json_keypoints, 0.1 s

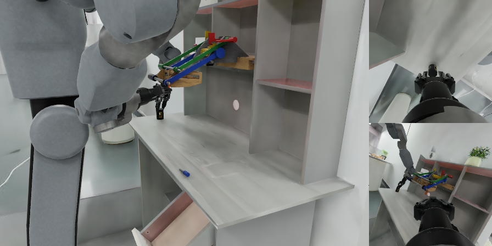R 328 -61 262, 82 57 -1, 53 -76 37, 0. L 486 524 47, -15 20 -97, -82 -58 1, 48. Camera 25 -881 410, 38 88 -28, 92 -40 0
{"right": {"points": [229.7, -129.1, 263.5, 323.1, -53.2, 258.7, 333.7, -68.4, 266.2]}, "left": {"points": [504.4, 500.6, 163.5, 458.2, 504.7, 47.7, 513.8, 544.2, 47.0]}}

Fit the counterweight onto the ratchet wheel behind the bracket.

{"right": {"points": [229.8, -129.2, 263.5, 323.1, -53.2, 258.7, 333.8, -68.5, 266.2]}, "left": {"points": [502.9, 501.5, 154.3, 456.7, 505.6, 38.5, 512.6, 545.2, 37.8]}}
